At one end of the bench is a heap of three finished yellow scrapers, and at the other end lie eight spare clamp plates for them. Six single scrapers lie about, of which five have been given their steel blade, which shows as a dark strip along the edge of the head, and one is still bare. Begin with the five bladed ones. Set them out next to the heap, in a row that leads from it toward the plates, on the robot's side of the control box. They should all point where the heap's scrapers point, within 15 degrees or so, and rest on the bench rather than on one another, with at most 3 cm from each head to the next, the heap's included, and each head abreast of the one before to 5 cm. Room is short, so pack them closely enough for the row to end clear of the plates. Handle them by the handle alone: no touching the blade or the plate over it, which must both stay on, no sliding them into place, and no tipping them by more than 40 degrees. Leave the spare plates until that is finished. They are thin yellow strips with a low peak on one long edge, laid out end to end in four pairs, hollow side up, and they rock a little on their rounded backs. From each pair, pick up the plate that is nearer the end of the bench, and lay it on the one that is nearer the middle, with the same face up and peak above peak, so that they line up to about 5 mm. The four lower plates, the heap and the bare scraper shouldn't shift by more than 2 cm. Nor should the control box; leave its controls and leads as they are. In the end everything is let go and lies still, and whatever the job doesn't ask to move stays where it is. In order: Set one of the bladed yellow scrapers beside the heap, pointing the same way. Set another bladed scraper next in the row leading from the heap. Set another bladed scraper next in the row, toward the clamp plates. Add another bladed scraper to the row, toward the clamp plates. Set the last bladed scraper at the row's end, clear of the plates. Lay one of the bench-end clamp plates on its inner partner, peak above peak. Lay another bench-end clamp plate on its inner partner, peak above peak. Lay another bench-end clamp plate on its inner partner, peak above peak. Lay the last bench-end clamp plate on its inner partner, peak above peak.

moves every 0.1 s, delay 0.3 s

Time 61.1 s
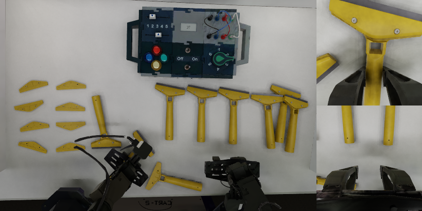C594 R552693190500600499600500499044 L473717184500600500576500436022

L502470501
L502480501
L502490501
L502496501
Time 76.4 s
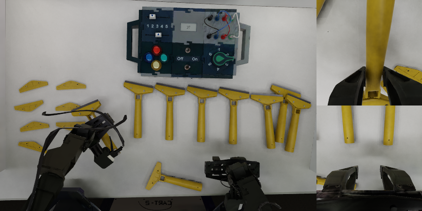C594 R552693190500600499600500499044 L448704217501600502410502455022

L507509529499518500490
L505514525498518500490
L503512515498511501490
L501516507498509501490
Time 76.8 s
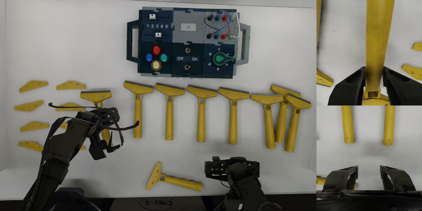C594 R552693190500600499600500499044 L452704228501600502402501480022

L501519503499510500490
L500518501499509500490
L500516500499505500490
L499515498
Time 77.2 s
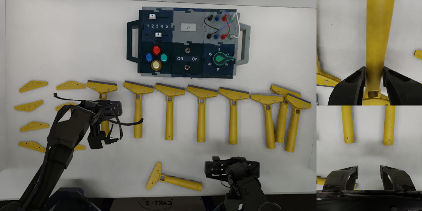C594 R552693190500600499600500499044 L453708232501600501400501495022

L499513498
L499512498
L499512498
L499512498
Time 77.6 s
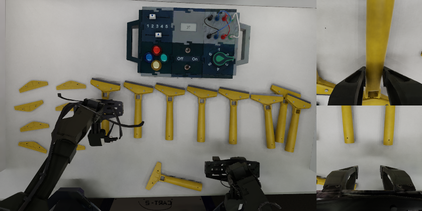C594 R552693190500600499600500499044 L453713233501600502400501499022

L499512498
L499508498
L498506498
L498504497
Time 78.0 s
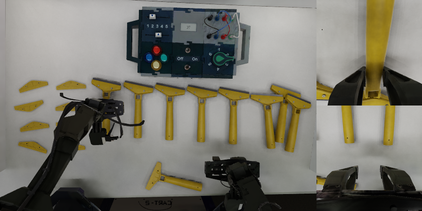C594 R552693190500600499600500499044 L453716233501600502400501499022

L498504497
L499504497
L499504497
L499502498
L499501498
hold
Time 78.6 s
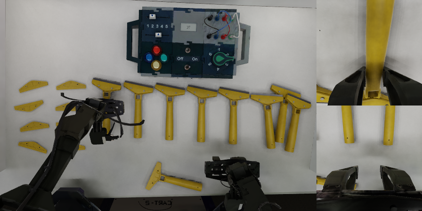C594 R552693190500600499600500499044 L453717233501600501400501500022

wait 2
L500501499500499500522
L500501499500499500522
L500501499500500500515
hold
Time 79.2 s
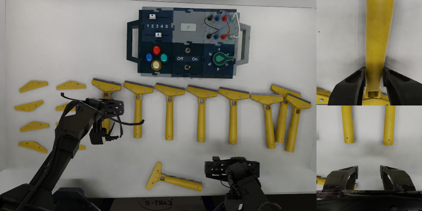C594 R552693190500600499600500499044 L453717233501600501400501499035

hold
hold
hold
L500485499500500500509
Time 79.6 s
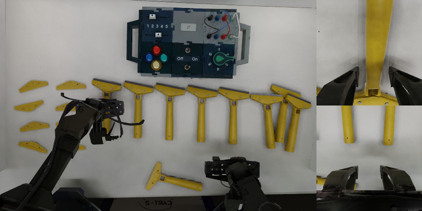C594 R552693190500600499600500499044 L453717233501600501400501499045

L500471499499500501509
L485462492500494500505
L470462485501487500500
L461474481501485500500
L460486480501486500500
L462493480501487500500
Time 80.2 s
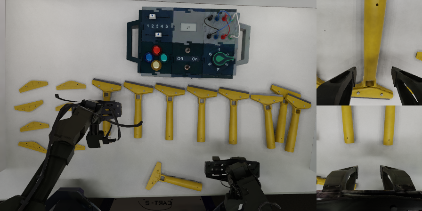C594 R552693190500600499600500499044 L448707230500600500400500493051

L476496487501491500500
L475497486500491500500
L471498483500490500500
L465498481501488500500
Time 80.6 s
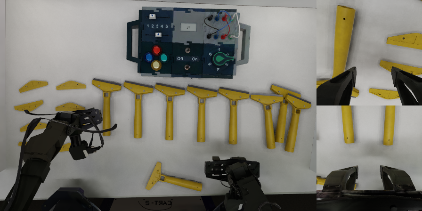C594 R552693190500600499600500499044 L434704223500600500403500476051

L463498481501487500500
L463499480501487500500
L468499481500488500500
L468499482500487500500
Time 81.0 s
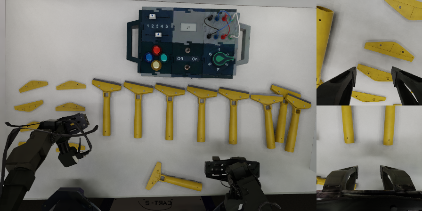C594 R552693190500600499600500499044 L424704217500600501407501464051

L466499480500486500500
L471500483500489500500
L471500483500488500500
L469500481500486500500
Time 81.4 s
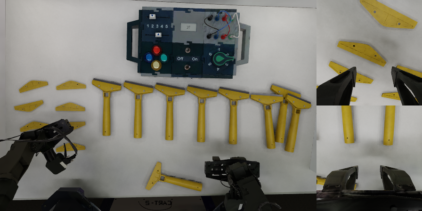C594 R552693190500600499600500499044 L412704211500600501414501449051

L476499485500489500500
L475501485500487500500
L474502484500486500500
L470504482500482500500
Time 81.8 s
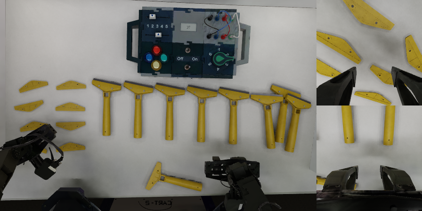C594 R552693190500600499600500499044 L401704205500600501424501435051

L471507482500481500500
L483506487499488500500
L487509489499489500500
L489512490499488499500
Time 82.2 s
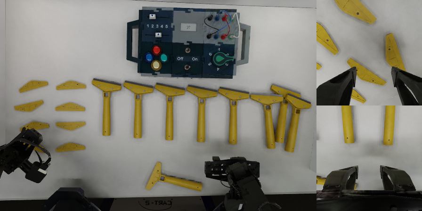C594 R552693190500600499600500499044 L391704200499600502437501422051

L489512490499488499500
L492512491499489499500
L496512494499490499500
L497511496499490499500
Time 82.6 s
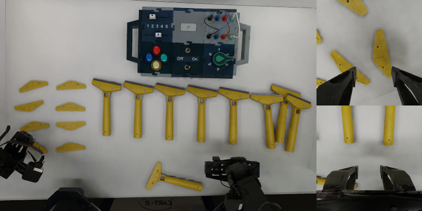C594 R552693190500600499600500499044 L386708197499600502450501413051

L498510496499491500500
L498506497499495500500
L499507498499494500500
L500508498499490499500
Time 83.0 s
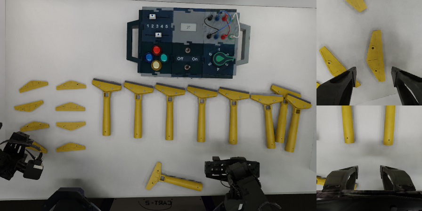C594 R552693190500600499600500499044 L384711196499600501460501408051

L500510498500488499500
L499507499500492500500
L499504499500496500500
hold
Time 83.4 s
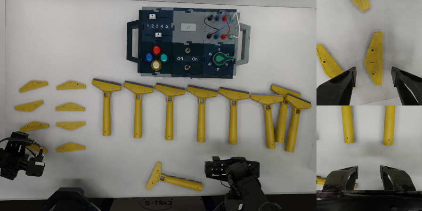C594 R552693190500600499600500499044 L384713195500600501469501405051

hold
hold
hold
hold
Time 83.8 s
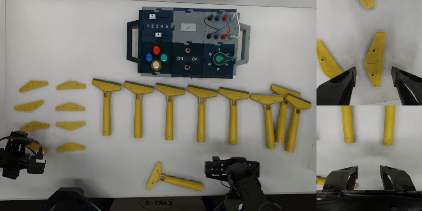C594 R552693190500600499600500499044 L384714195499600501472501404051

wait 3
L500503500
L499506501
L499507501
L498506502
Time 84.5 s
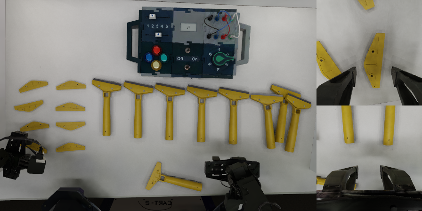C594 R552693190500600499600500499044 L384714195500600501473501404051

L498507502
L498506503
L498504503
L498503503
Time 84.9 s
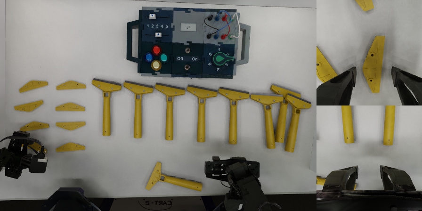C594 R552693190500600499600500499044 L384717194500600500473500404051

L498502503
L498502503
L500500500
hold
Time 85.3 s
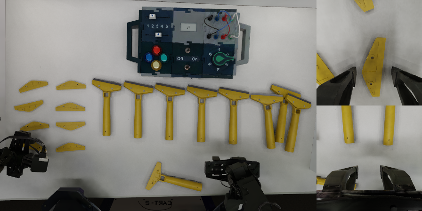C594 R552693190500600499600500499044 L384718194500600500473500404051

hold
hold
L501500499499500499468
L500500500499500500468
L501500499499500500481
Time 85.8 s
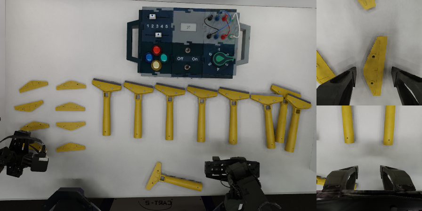C594 R552693190500600499600500499044 L384718195499600501473501404051

L500500500500501500491
L501500500500501500491
L501500500500500500491
L500494501
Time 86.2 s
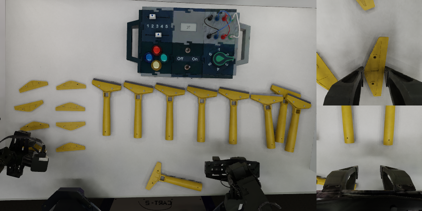C594 R552693190500600499600500499044 L384718194500600501473500404029

L500488501
L500478501
L499471502
L499478501
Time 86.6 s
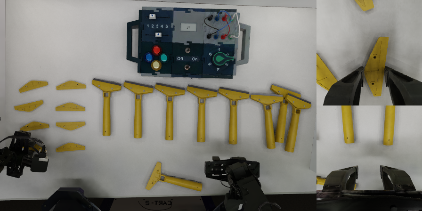C594 R552693190500600499600500499044 L384717194500600500473500404029

L500489500
L500497499
L500498501
L500498501
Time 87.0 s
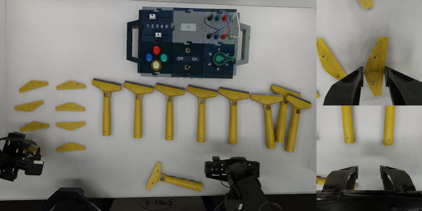C594 R552693190500600499600500499044 L384710194500600500473500404029

L500498501
hold
hold
hold
hold
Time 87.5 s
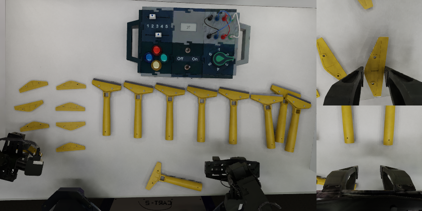C594 R552693190500600499600500499044 L384710195499600501474500404029

L514500499500497500490
L527500499500493500490
L537500501500493500490
L541500500500492500490
L528500500501495500490
L527500500501495500490
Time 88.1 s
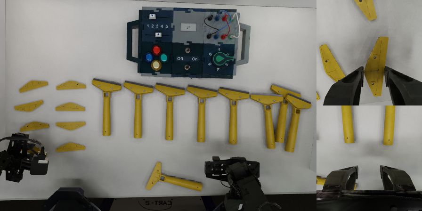C594 R552693190500600499600500499044 L393710194500600500483500402029

L530501499500492500490
L536502500500492500490
L534503499500493500490
L521503500500496500490
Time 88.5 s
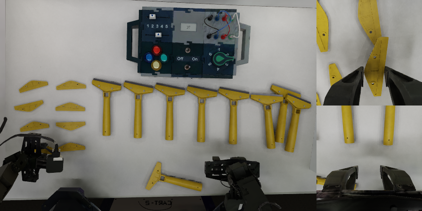C594 R552693190500600499600500499044 L404710194500600501492501400029

L518504500500496500490
L517505499500494500490
L517506498500495500490
L513508498499495500490
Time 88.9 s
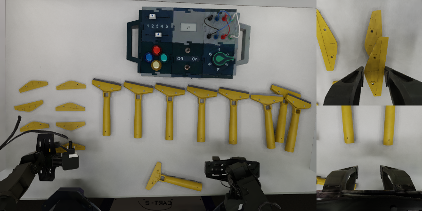C594 R552693190500600499600500499044 L413710195500600502500502400029

L509510497499495500490
L508510498499495500490
L507509498499496500490
L505509498
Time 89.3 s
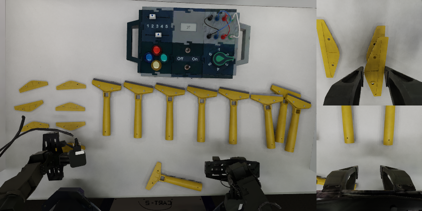C594 R552693190500600499600500499044 L417712195500600502507502400029

L503510498
L501511498499499500490
L501508498
L501504499
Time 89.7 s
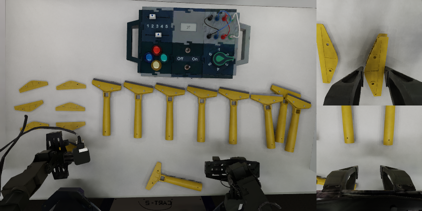C594 R552693190500600499600500499044 L419715195500600502511502401029

L501502499
L501502499
L501502499
L501502499
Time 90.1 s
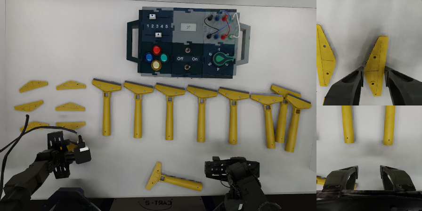C594 R552693190500600499600500499044 L419716195500600501511501401029

L500502499
hold
hold
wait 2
L499501501
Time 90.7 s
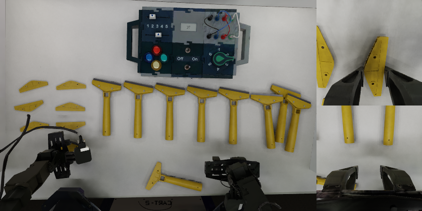C594 R552693190500600499600500499044 L419717194500600501511501401029

L499502502
L499501502500500500514
L499500502500500500514
L499500503501500500509
L499500503
L499500503
L499500502
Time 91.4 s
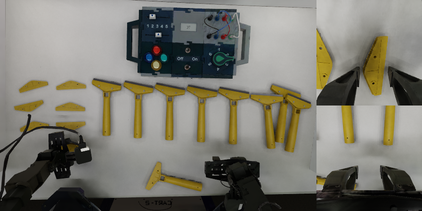C594 R552693190500600499600500499044 L419717194500600500511500401041

L497487504500500500510
L494474505500500500510
L482474512501499500506
L472480518
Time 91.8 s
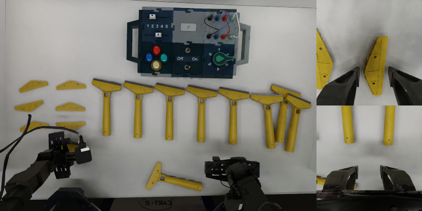C594 R552693190500600499600500499044 L419716194500600500510500401045

L473488517
L472492518501497500500
L469495521
L476497515
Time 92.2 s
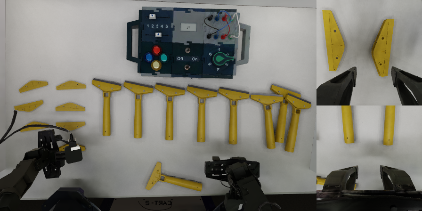C594 R552693190500600499600500499044 L411709198500600500511500401051

L476499515
L474500517500498500500
L470501519
L470501518
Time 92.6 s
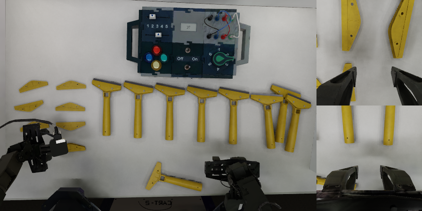C594 R552693190500600499600500499044 L403708203500600501511501401051

L480501513
L483502511501498500500
L484502511
L485502511
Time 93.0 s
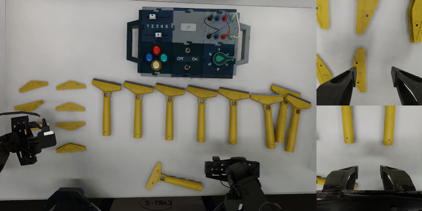C594 R552693190500600499600500499044 L393709209500600500513500401051

L487503509
L489504508
L490504507
L491503507501498501500
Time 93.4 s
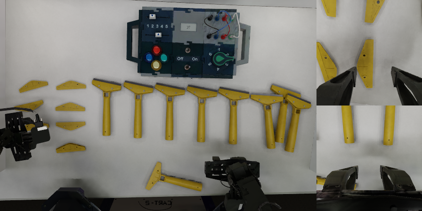C594 R552693190500600499600500499044 L389711211501600500514500401051

L493504506
L494505505
L495505505
L496502503
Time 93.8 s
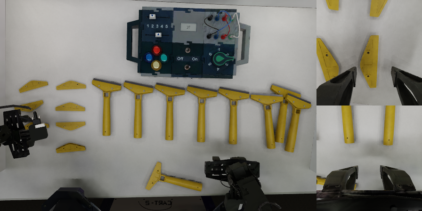C594 R552693190500600499600500499044 L387713213501600500514500401051

L496499503
L496498503
L496498503
L497498503
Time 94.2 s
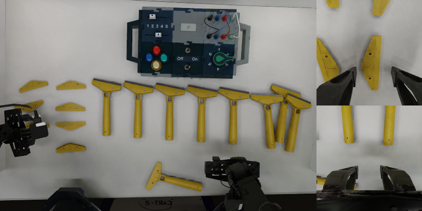C594 R552693190500600499600500499044 L387714213500600500515500401051

L497498503
L498498502
L498498502
L499499502
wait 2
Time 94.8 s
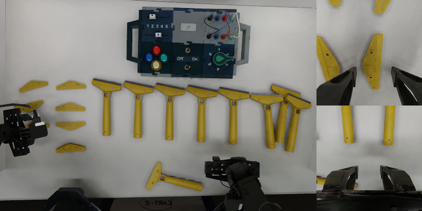C594 R552693190500600499600500499044 L386714213500600501515501401051

hold
L500502500500499500500
L499505501
L499507501
L500509500
L500510499
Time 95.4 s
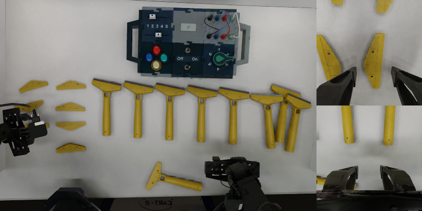C594 R552693190500600499600500499044 L386714214500600501516501401051

L500509498
L500508498
L500506498
L501506499
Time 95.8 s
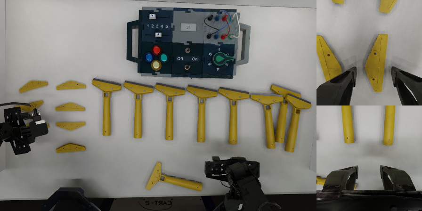C594 R552693190500600499600500499044 L385717214500600501516501401051

L501506499
L501506499
L501505499
L501506498
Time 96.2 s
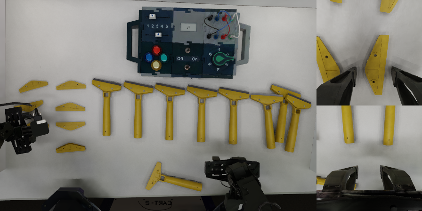C594 R552693190500600499600500499044 L385718214500600501517501401051

L500500500
hold
hold
L501501499
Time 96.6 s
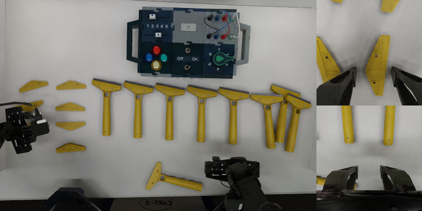C594 R552693190500600499600500499044 L385718215499600502517502401051

L501501499500500500469
L501502498500500500469
L501501499500500500481
L501501498500500500491
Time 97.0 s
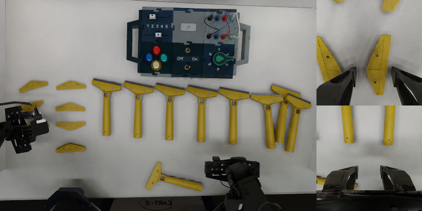C594 R552693190500600499600500499044 L385718215500600502517502401034

L501501498500500500491
L501501498500500500491
L501495498
L501489498
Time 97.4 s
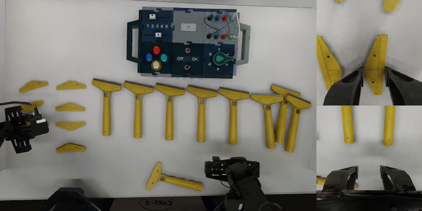C594 R552693190500600499600500499044 L385718215499600502517502401029

L501478499
L500470501
L499477501
L500488501
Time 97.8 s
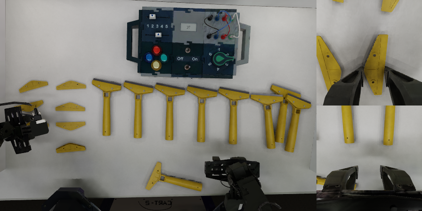C594 R552693190500600499600500499044 L385716214500600501517501401029

L500495500
L500496500
L500496501
L500497501
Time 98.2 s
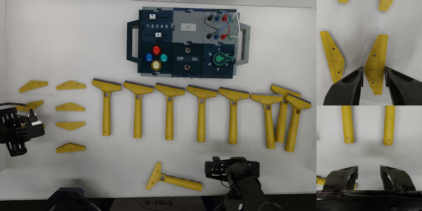C594 R552693190500600499600500499044 L385711214500600501517501401029

L499497501
hold
hold
hold
